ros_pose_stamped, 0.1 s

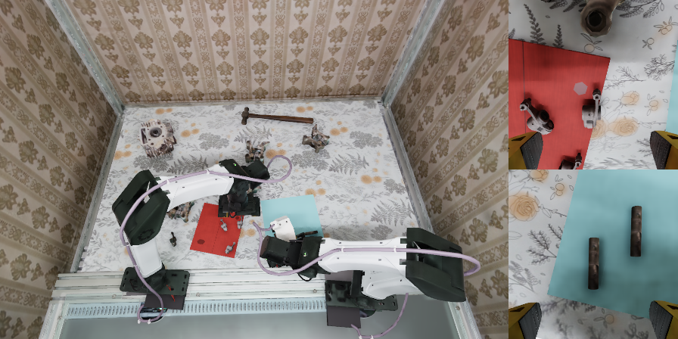R 120 -77 53, 45 20 -87, 42 -91 1, 74. L 214 64 65, -1 0 -100, 9 -100 0, 73. Camera -152 -30 946, 52 6 -85, 7 -100 -3
right_pose: {position: {x: 0.1195, y: -0.0770, z: 0.0529}, orientation: {x: -0.944, y: -0.208, z: -0.251, w: 0.051}}
right_gripper: {position: 0.0736}
left_pose: {position: {x: 0.2141, y: 0.0635, z: 0.0647}, orientation: {x: 0.999, y: 0.044, z: -0.004, w: 0.000}}
left_gripper: {position: 0.0733}

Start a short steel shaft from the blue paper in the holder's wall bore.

right_pose: {position: {x: 0.1245, y: -0.0747, z: 0.0462}, orientation: {x: -0.946, y: -0.205, z: -0.247, w: 0.048}}
right_gripper: {position: 0.0325}
left_pose: {position: {x: 0.2190, y: 0.0640, z: 0.0571}, orientation: {x: 0.999, y: 0.041, z: -0.004, w: -0.003}}
left_gripper: {position: 0.0376}
